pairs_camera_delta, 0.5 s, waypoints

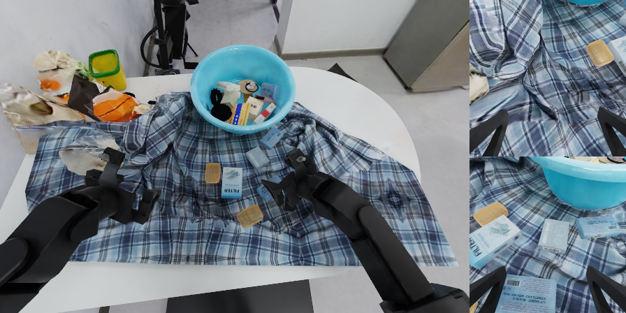R 113 43 564, -56 -28 78, 75 -58 32, 89. L -223 69 482, 23 -17 96, 94 31 -17, 100. Base. Camera 569, 0 -50 -87

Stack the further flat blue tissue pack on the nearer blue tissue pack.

R: position x=+49 y=-98 z=+68 rotation rx=+2.7 ry=-0.4 rz=-6.5 grip=+1 | L: position x=+0 y=+0 z=+0 grip=-1 | base forward=+0 left=+0 turn_left=+0.0
